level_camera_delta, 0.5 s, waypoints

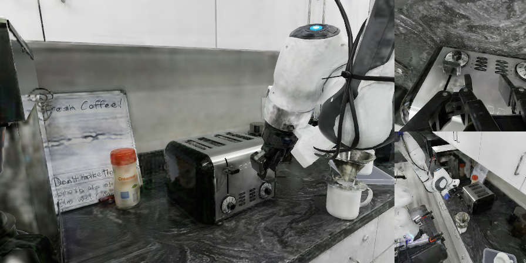R 169 230 568, -4 86 50, -81 26 -52, 39. Camera 375, -1 21 98, 100 3 0

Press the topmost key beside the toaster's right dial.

R507489478492501494549
